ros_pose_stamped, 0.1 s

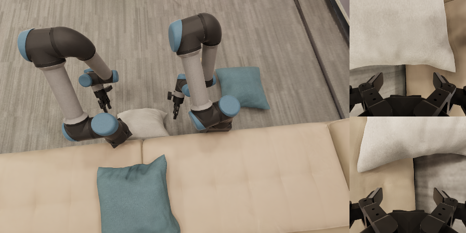R 108 -50 268, -66 30 -69, 70 -9 -71, 85. L 208 412 301, -76 -16 -63, -64 4 76, 85. Camera -294 10 1534, 30 -5 -95, -15 -99 0
right_pose: {position: {x: 0.1077, y: -0.0504, z: 0.2682}, orientation: {x: -0.717, y: -0.574, z: 0.176, w: 0.354}}
right_gripper: {position: 0.0849}
left_pose: {position: {x: 0.2084, y: 0.4116, z: 0.3007}, orientation: {x: 0.649, y: -0.628, z: -0.240, w: 0.357}}
left_gripper: {position: 0.0848}

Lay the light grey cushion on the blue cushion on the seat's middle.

right_pose: {position: {x: 0.1162, y: -0.0535, z: 0.2539}, orientation: {x: -0.720, y: -0.562, z: 0.166, w: 0.371}}
right_gripper: {position: 0.0850}
left_pose: {position: {x: 0.2134, y: 0.4232, z: 0.2795}, orientation: {x: 0.650, y: -0.626, z: -0.227, w: 0.367}}
left_gripper: {position: 0.0849}
